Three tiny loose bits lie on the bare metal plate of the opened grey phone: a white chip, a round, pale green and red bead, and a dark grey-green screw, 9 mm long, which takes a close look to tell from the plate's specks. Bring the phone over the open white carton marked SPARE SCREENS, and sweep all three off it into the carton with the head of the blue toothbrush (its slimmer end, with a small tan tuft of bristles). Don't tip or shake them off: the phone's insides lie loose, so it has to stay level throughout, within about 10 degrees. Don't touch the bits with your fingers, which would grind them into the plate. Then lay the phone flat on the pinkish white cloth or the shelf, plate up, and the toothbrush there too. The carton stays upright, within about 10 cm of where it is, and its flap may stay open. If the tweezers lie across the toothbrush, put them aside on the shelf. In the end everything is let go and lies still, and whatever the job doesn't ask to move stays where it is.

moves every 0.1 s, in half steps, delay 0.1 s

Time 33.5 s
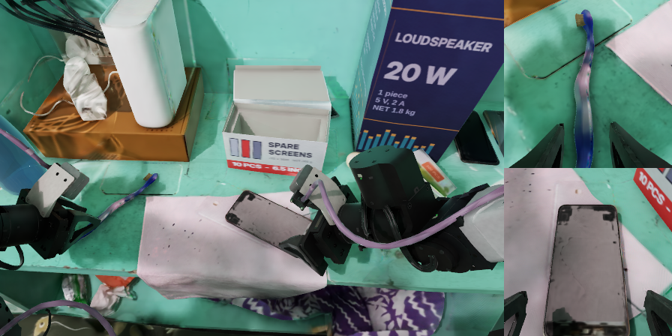C550 R517619323434565538549499587089 L429622328542573554580498440034

R536448483489498492500 L485424494497504494500
R533456490492498493500 L488432498501506494500
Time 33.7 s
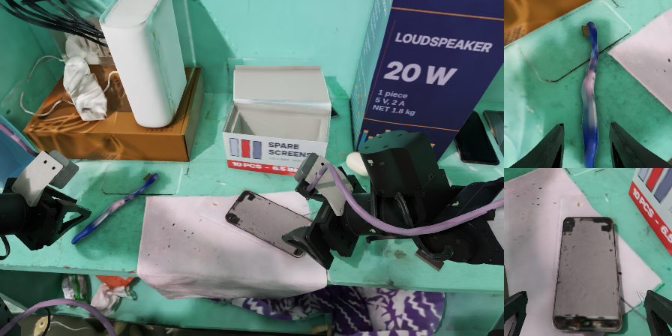C550 R518611324433564538549500587089 L426615329541573555581499441034

R526474494494498494500 L493452501503506495500
R517482498496498495500 L497462505507506495500
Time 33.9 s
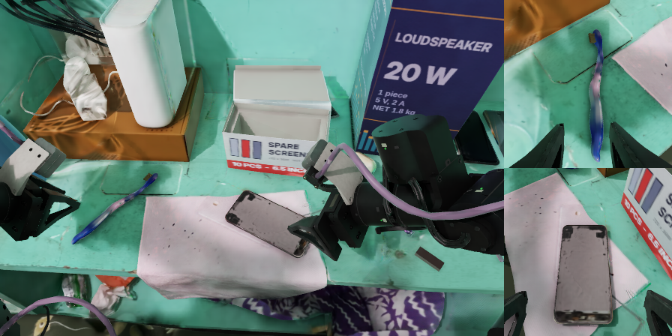C550 R520608324433564538550500587089 L424611329541574554581498442034

R510492499 L502472505507504495500
R505494498 L503478506509504496500
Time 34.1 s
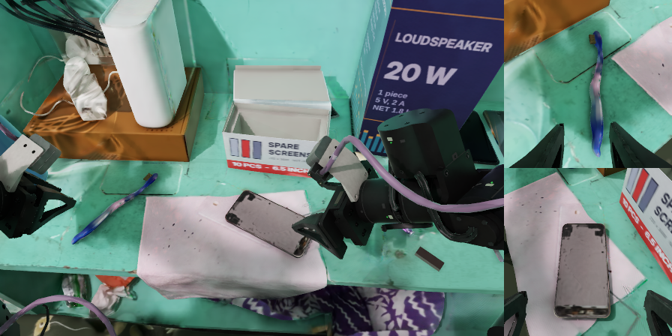C550 R521607324434565538549500587089 L424610329541574554581497442034

R504498500 L505480507509504496500
R504496500 L503480511509504496500
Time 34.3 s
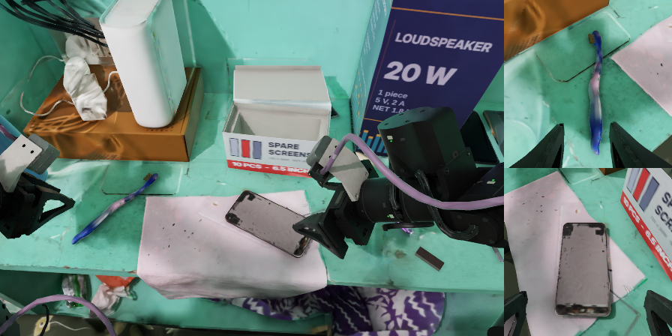C550 R521608323434566537549501587089 L424610328541574553581497441034

R504494502 L503480511509504496500
R503494504 L503480511509504496500
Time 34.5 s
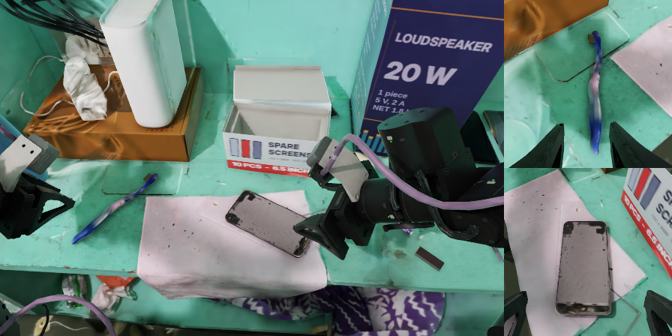C550 R521608323434566537549501587089 L424610329542573554581497441034

R503494504 L503484511508504498500
R501496503 L503490506505504498500
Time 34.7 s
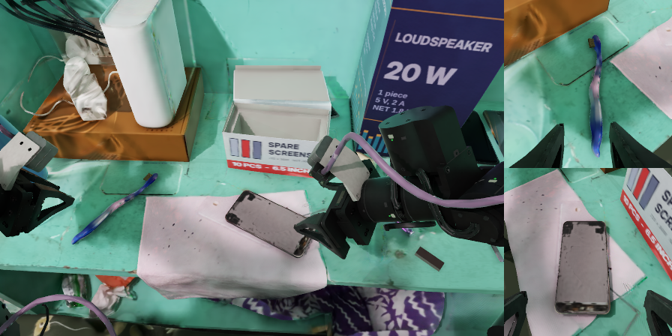C550 R521607323434566537549500587089 L424608329543572555580498441034

L502494505
L500496504
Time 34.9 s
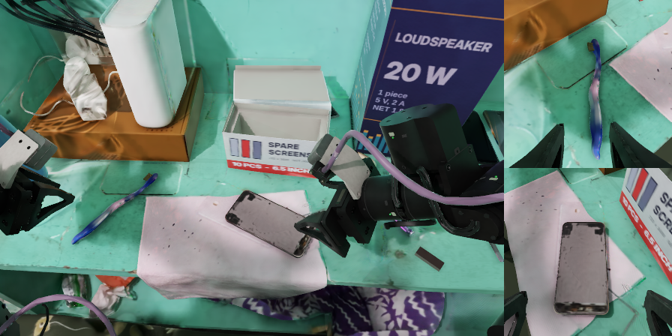C550 R521607324434566537549500587089 L425608330544571555580498440034

hold
hold
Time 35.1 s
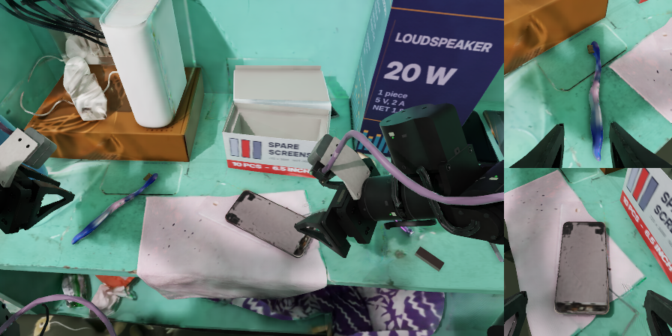C550 R521607323434566536549500587089 L425607330544571555580498439034

hold
hold
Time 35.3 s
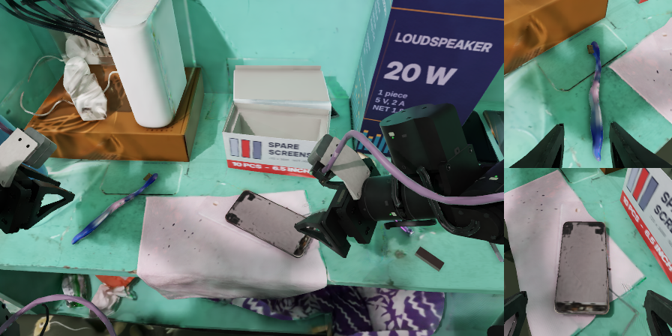C550 R521607323434566536549500587089 L425608330544571555580498439034

hold
hold
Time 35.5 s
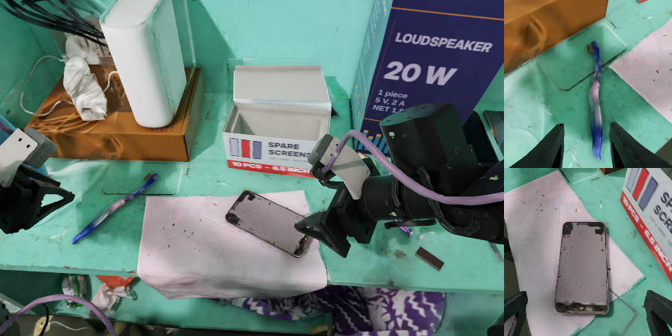C550 R521607323434566536549500587089 L425608330544571555580498439034

hold
hold
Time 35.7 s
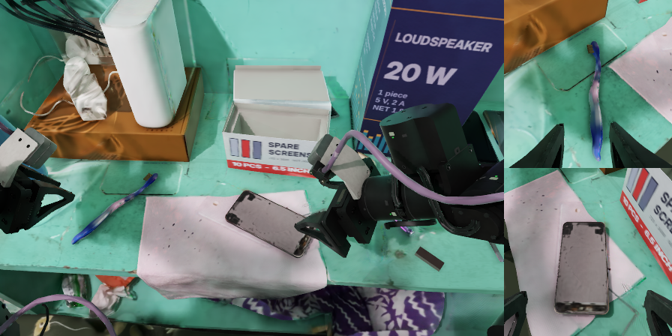C550 R522607323434566536549500587089 L425608330544571555580498439034

hold
hold
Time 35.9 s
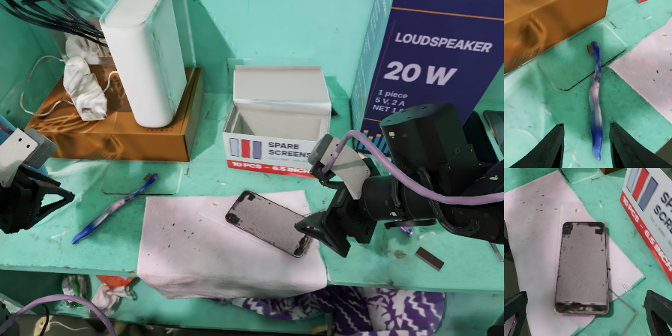C550 R522607323434566536549500587089 L425608330544571555580498439034

hold
hold
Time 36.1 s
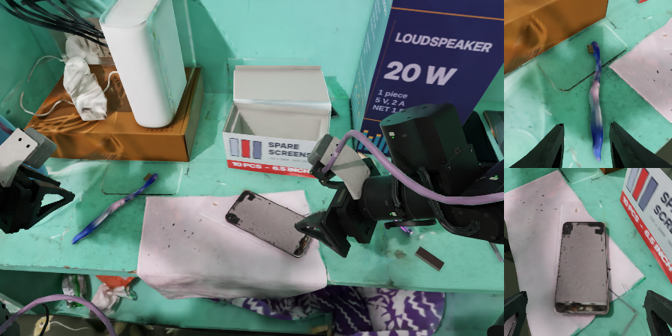C550 R522607323434566536549500587089 L425608330544571555580498439034

hold
hold
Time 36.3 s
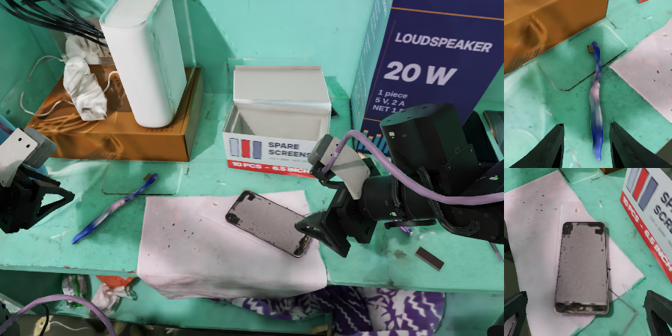C550 R522607323434566536549500587089 L425608330544571555580498439034

hold
hold
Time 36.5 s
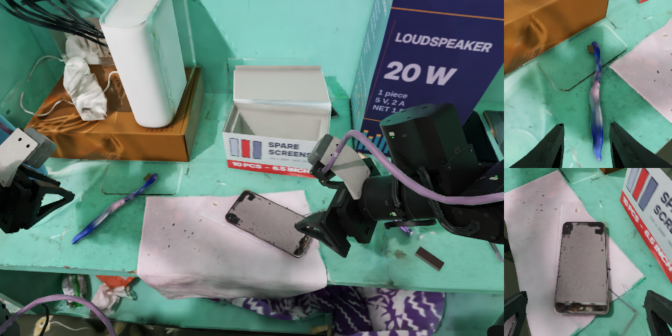C550 R521607323434566536549500587089 L425608330544571555580498439034

done
